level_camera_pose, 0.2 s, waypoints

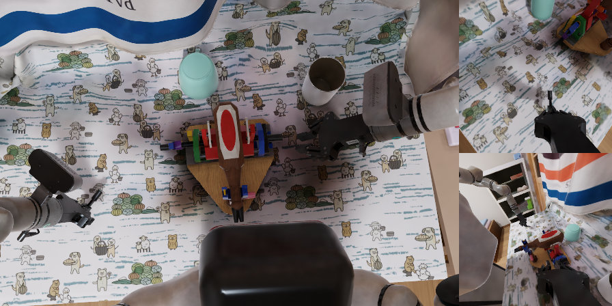R 139 746 173, -72 69 -5, 17 25 95, 21. L -316 917 64, 16 98 11, 77 -6 -63, 4. Camera 964, 0 98 20, 100 0 0
R535687293428569495517525595021 L421729266516598511577494437004

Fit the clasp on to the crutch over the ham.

R519681290434575491516525595020 L434722270533594511564486425000
